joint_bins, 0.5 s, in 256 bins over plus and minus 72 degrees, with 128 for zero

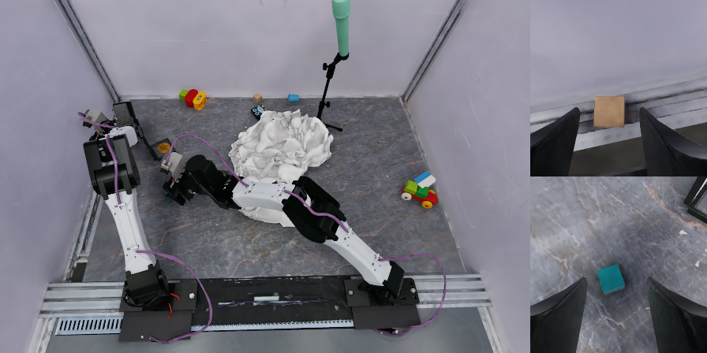R joints 60 145 110 14 -9 -4, 316 302 61, 31 88 -35, 94 -34 0, 56. L joints 16 144 104 -7 -54 -40, 515 581 2, 16 88 -44, 98 -19 -2, 56. Camera -144 43 902, 51 -3 -86, -3 -100 2

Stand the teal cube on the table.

129 138 142 124 128 129 165 128 128 128 128 128 128 163
